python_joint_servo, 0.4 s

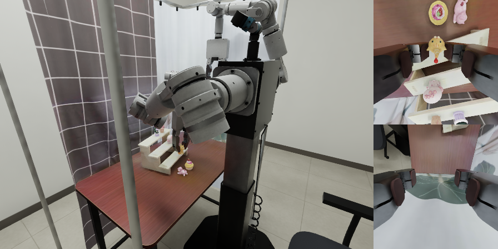R joints 69 106 -100 -65 21 -96 87, 373 -411 491, 0 4 -100, 100 -1 0, 101. L joints -149 -111 -40 70 -33 -118 -57, 396 -21 101, 9 1 -100, 13 99 3, 37. Camera -249 797 651, 55 -76 -34, -81 -59 0
right.servo_j([1.206, 1.856, -1.741, -1.131, 0.366, -1.679, 1.525])
right.gripper.move(0.101)
left.servo_j([-2.609, -1.934, -0.690, 1.217, -0.568, -2.052, -1.000])
left.gripper.move(0.037)

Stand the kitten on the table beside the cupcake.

left.servo_j([-2.590, -1.919, -0.670, 1.243, -0.617, -2.025, -0.626])
